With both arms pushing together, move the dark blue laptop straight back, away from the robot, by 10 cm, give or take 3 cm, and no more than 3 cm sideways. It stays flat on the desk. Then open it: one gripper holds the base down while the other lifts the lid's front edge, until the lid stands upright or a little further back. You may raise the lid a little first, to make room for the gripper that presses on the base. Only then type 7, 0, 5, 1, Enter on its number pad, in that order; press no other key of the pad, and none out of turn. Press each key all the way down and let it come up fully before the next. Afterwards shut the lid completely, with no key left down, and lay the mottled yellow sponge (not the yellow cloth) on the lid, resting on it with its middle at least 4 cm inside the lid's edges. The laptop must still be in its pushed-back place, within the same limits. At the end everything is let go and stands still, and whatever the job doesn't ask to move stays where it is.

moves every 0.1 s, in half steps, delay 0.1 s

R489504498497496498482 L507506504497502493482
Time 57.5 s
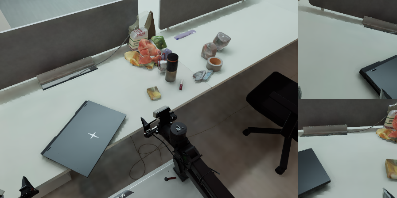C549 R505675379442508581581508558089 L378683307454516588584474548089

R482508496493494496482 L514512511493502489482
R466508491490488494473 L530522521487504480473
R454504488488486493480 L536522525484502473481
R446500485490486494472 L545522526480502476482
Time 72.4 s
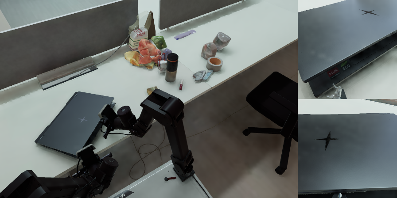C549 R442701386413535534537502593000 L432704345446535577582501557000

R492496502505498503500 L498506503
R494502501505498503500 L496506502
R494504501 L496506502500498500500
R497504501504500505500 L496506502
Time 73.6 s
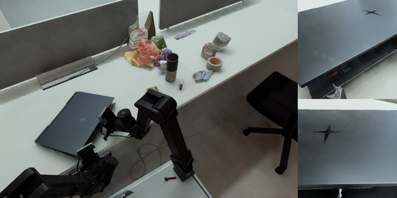C549 R441705386412534534537501593000 L431705346445535576581502559000

R497492501 L499504497
R497492501 L499504497
R497492501 L499504497
R497490501
R497490501
R497492501
R497492501
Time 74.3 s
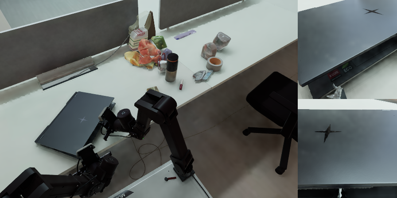C549 R441705386412534534537501593000 L431705346445535575581502559000

R497492501
R493496500502498504500 L486502508497498498500
R490500501502494504500 L473504516493496496500
R486496503 L467506519494496494500
R483488504 L473506516
R485478505504500505500 L488512512
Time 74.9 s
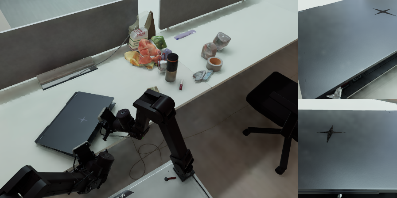C549 R439705386411533532534501594000 L425706348442538572578502562000

R491472504504500509500 L497520508
R493456503504502512500 L510532504498504496500
R492438505508502514500 L514536500494504494500
R490432505506504513500 L514530500493504493500
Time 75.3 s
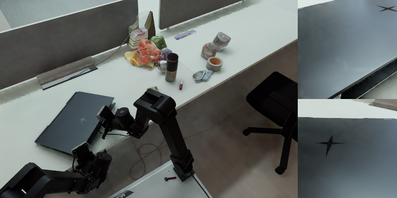C549 R439702386411532533535502594000 L424709349440536572577501564000

R483414508508502517500 L515530498490508494500
R474394512512502522500 L515532498488510493500
R464376516515502526500 L515534498486510492500
R455364519516502527500 L517536496485512491500
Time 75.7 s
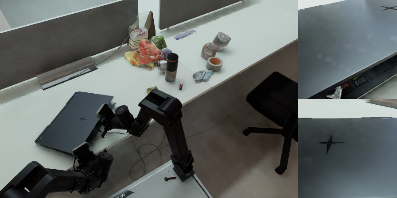C549 R439697387412534534537503593000 L424709349439535571576500565000

R449356522515502528500 L517536496485512491500
R444360522515502526500 L517538496485512491500
R443368524514502523500 L518540497482512491500
R453388518512502522500 L518540497482514491500
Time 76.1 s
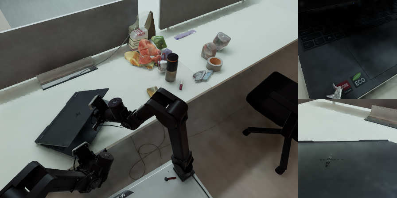C549 R431683390411529536538501592000 L424709349439536571576500565000

R451390519512502522500 L518542494482514491500
R439374523515502526500 L519542495483514489500
R441374523515502528500 L519544495483514489500
R439382523515502526500 L520544494481514488500
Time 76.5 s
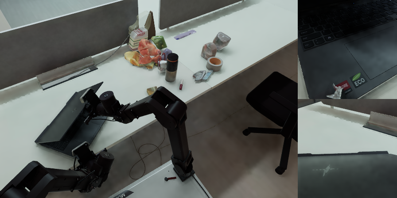C549 R424676393412529538540502592000 L424709349439535571576500566000

R433386524513502525500 L520546494481514488500
R442394521513502525500 L520548494479516489500
R440404521514502523500 L520548494479516489500
R430406525512502522500 L520550494479516489500
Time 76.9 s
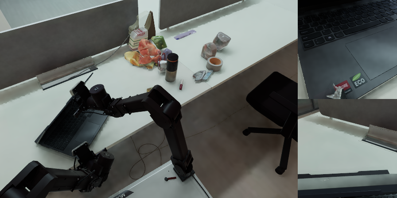C549 R414668397412525539541501591000 L424709349439536570575499566000

R442416521511502521500 L522550495479516489500
R442426521510502518500 L523550493479516489500
R431428523510502518500 L523552493477516488500
R442436521508502517500 L523554493478516486500
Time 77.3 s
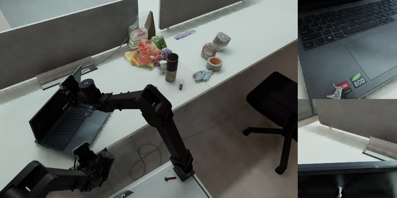C549 R402662401411521540541500591000 L424709349438536570575500566000

R443444519507502516500 L523554493478518486500
R434446523508504514500 L523556493476518485500
R428454526508504514500 L524558491475518487500
R429462524508504514500 L526560492473518486500
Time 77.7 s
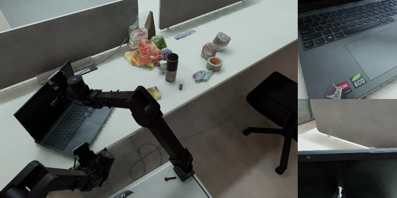C549 R388658406411516543543500590000 L424709349438536570574499567000

R442472518505502510500 L526562492474518484500
R458482511503502507500 L527562491474518484500
R470484507501500506500 L527564491473520483500
R476486504 L527566491473520483500
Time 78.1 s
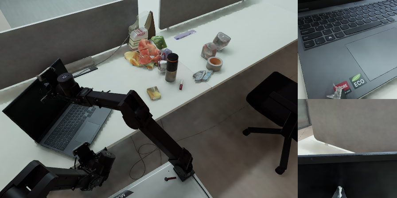C549 R380657409411514544544500590000 L424709349437536569574499567000

R487486499 L528568489471520482500
R495486497 L530570490471520482500
R517490492498500499500 L526550488473522486514
R536492487497500493500 L523528486477524488505
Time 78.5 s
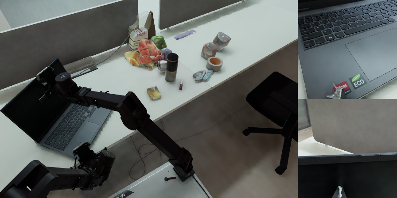C549 R380659409411516543544500590000 L424709349437536569574498568003

R555492487495498490500 L518502486481528493500
R569486491494498487500 L510474487489526498500
R565490493494498487500 L500456493500518504506
R559508504492498483500 L485436502510512506513
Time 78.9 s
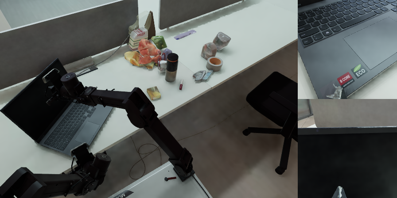C549 R391661407413527541543501590000 L425705346447541574582502558001

R555524506491498480500 L471432505512512507512
R548528506492498479500 L470436507512512507506
R541530509492498479500 L469440509513516506513
R540532515492498479500 L464440508513518506513
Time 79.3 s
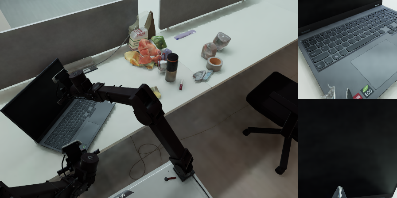C549 R401669409418544538543501590000 L418693346450532581585502552022

R537532516491498480500 L465442511513516506507
R535536519491500480500 L464442513513518506514
R531540522492500479500 L459442512515520507514
R528544520492498479500 L462444512515518507507
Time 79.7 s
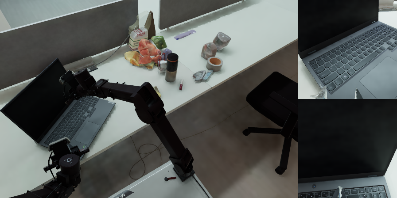C549 R407676413425555536544501590000 L409684347455526585588501547038

R528550520490498478500 L464444513515518507515
R526552523489498477500 L459442512515520507515
R524548522489498479500 L460446511513518506508
R516554519489498479500 L462446512513520506515
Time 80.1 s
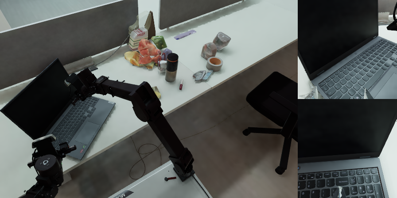C549 R412689417435570530543501590000 L399674349461517591592500539056

R506558520489498479500 L459446512513522506514
R504556517491498480500 L462450512513520506507
R497546508493498484500 L462450516514520504513
R490532508496500491500 L456446518516520505512
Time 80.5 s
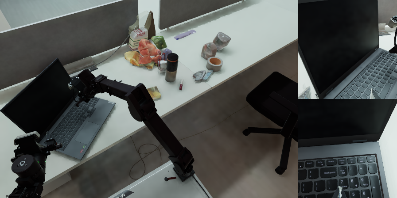C549 R413699421443578526543502590000 L390667350468512594594500533072

R488522509499500494500 L459446517516518505506
R493510503 L459450521513516506509
L454456525513516506509
R497490501 L455462524511514505505
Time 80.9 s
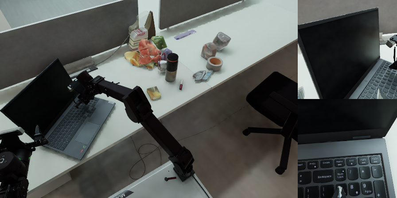C549 R411704422445580525543502590000 L379661354473506596596499527086

R497490501 L461470525510512504500
R497492501 L464474527509510505500
R498492499 L468478525507510504500
R500494500 L476478520507508504500
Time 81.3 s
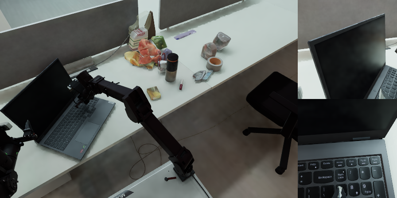C549 R411703422445579525543502590000 L370659358475504597597498525086

R499494502 L483480516507508504500
R499492502 L489482514507506504500
R499492502 L492482514507506504500
R500494500 L491480511507506504500
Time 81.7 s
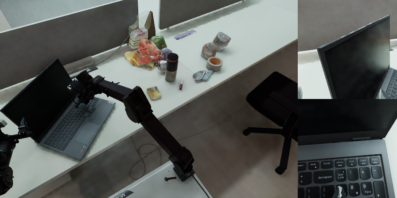C549 R411703422445580525543502590000 L366659361476504597597498524086

R500494500 L494482510505506503500
R499492502 L494482510505506503500
R499490502 L494484510505506503500
R499490502 L497486508505506503500
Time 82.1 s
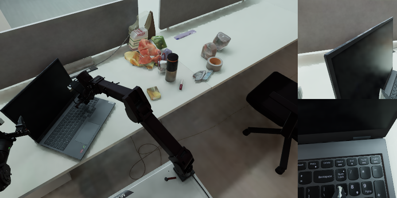C549 R411703422445580525543502590000 L363658362476503597597498524086

R499492502 L502486504505506503500
R499492502 L505484503505506503500
R499492502 L505482503505506503500
R499492502 L505482503505506503500
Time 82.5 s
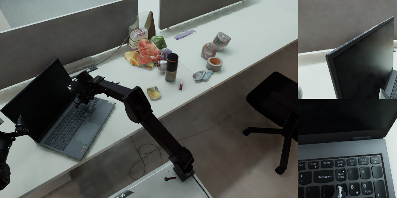C549 R411703422445580525543502590000 L362658363476503597597498524086

R499492502 L506484501505506503500
R499492502 L508486503505506503500
R499492502 L506486501505504503500
R497492501 L506486501505504503500
R499492502 L504486500504504505500
R499492502 L504486500504504505500
R500494500 L504486500505504503500
R500494500 L504486500505504503500
R499494502 L504486500505504503500
R499492502 L504486500505504503500
R497492501 L504486500505504503500
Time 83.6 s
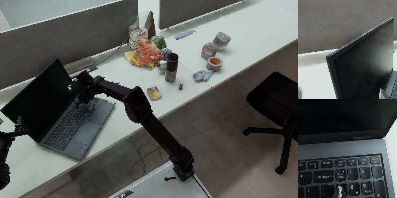C549 R411703422445580525543502590000 L362658363477502597597498523086

R499492502 L506490501503504502500
R500494500 L503494502
R500496500 L502496501
R500494500 L502496501
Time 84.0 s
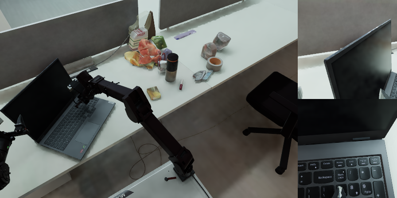C549 R411703422445580525543502590000 L363657363478501598597498522086

R497492501 L502496501
R499492502 L502496501
R500506500 L502496501
R502522501 L500496500
R502526501
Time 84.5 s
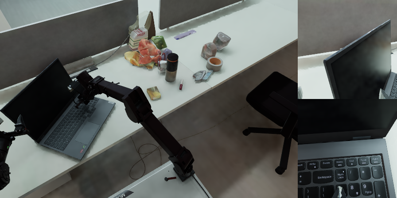C549 R412706421445580524543502590000 L363657363478501598598498522086

R501520503
R504516500
R510522495
R514526492
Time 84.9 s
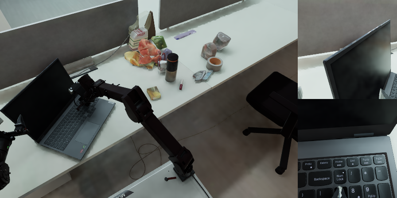C549 R411707422442577527543501590000 L363657363478501598598498522086

R515532491497500493500
R518534490495500492500
R519536488495500492500
R506498499495500490500
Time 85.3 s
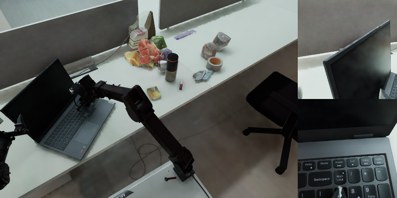C549 R411707422440575528543500590000 L363657363478501598598498522086

R494460510493500489500
R509452501494500491500
R528452489
R544474485
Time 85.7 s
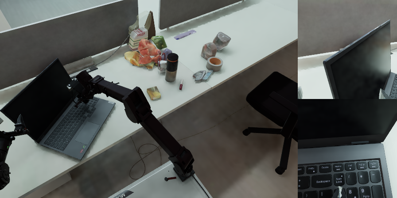C549 R412702421445580525543501590000 L363657363478501598598499522086

R545480488
R537482497
R525482497504500505500
R513482498504500505500
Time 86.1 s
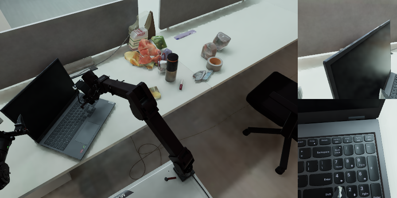C549 R421702420447581524544502590000 L363657363478501598598499522086

R508486498
R508492498
R511494497
R510492499
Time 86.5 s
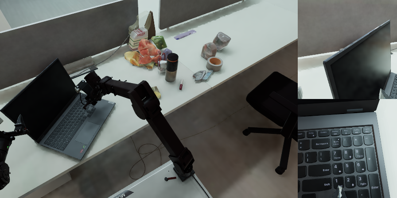C549 R423702418446581525543501590000 L363657363478501598598499522087

R510490499
R509490501
R504490500
R500488500
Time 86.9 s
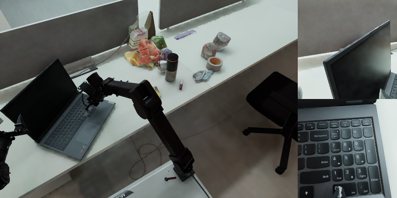C549 R425703418446581525543501590000 L363657363478501598598499522087

R499486502
R499486502
R497486501
R497486501
R497486501
R499486502
R499486502
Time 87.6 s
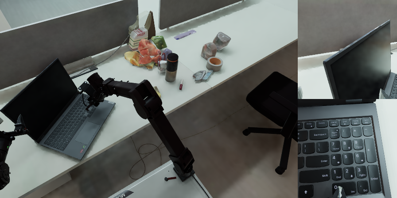C549 R425703418446580525543501590000 L363657363478501598598499522087

R497488501
R498492499
R500492500
R499492502
R499492502
R500492500
R498492499
R498492499
R500492500
R499492502
R499492502
R501508503
R502524508
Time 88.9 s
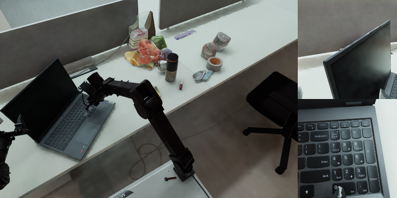C549 R425703418445580525543501590000 L363657363478501598598499522087

R503532507
R502534501
R503530495
R504524493
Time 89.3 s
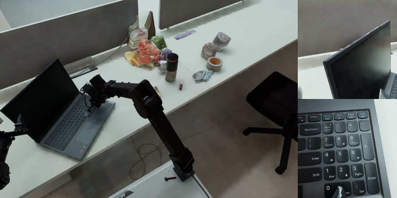C549 R426708419444578527543500590000 L363657363478501598598499522087

R508524491
R512530488
R515532488494500494500
R516534486495500492500
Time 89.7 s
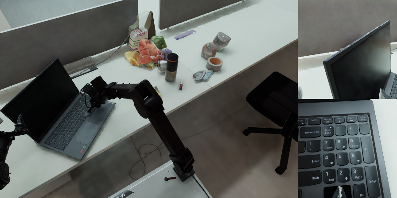C549 R425707420441576528543500590000 L363657363478501598598499522087

R504496498494500491500
R492458509492500490500
R492448505495500492500
R499452497
